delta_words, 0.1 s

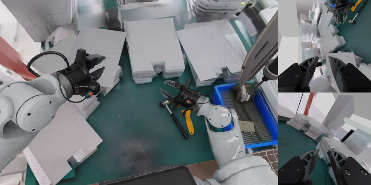R 112 658 328, -77 20 60, 42 -54 73, 29. L -120 448 306, 46 49 74, -20 87 -46, 30. Camera 790, 0 91 41, 100 0 0

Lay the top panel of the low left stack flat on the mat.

R left 19 up 1 near 14 tipaway 2 ccw 2 tipright 1 open 1 L right 0
